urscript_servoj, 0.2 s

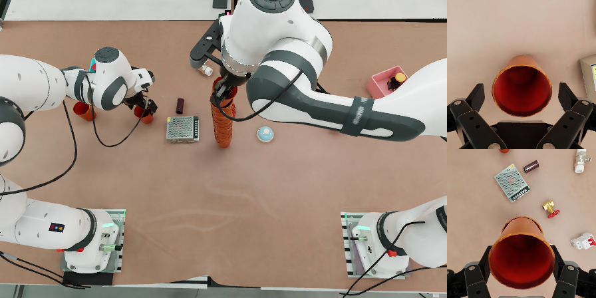R joints 32 7 29 -94 -5 114 3, 344 38 426, 13 22 -97, 85 -53 0, 69. L joints -8 12 -9 -140 4 151 -4, 464 381 74, 0 0 -100, -30 -95 0, 88. Camera -39 29 1061, 32 2 -95, 1 -100 -1
servoj([0.5621, 0.1249, 0.5006, -1.6403, -0.0837, 1.9856, 0.0533]) # right
rq_move(57) # right
servoj([-0.1317, 0.2008, -0.1493, -2.4412, 0.0711, 2.6287, -0.0664]) # left
rq_move(1) # left

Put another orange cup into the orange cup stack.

servoj([0.5622, 0.1226, 0.5011, -1.6544, -0.0814, 1.9972, 0.0567]) # right
rq_move(171) # right
servoj([-0.1364, 0.2323, -0.1428, -2.4468, 0.0854, 2.6799, -0.0890]) # left
